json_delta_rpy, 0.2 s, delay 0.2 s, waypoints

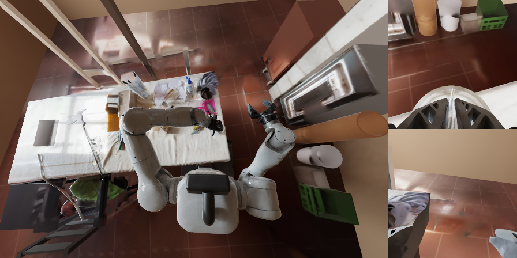R 459 -310 219, 93 24 -29, 26 -97 1, 79. L 325 -118 99, -12 -71 -69, -99 17 0, 5. Camera 147 9 870, 22 10 -97, 3 -100 -9

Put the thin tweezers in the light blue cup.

{"left": {"position": {"x": -0.7, "y": 1.0, "z": -19.4}, "rotation": {"roll": 0.2, "pitch": -0.3, "yaw": 0.4}, "grip": 0.00}}
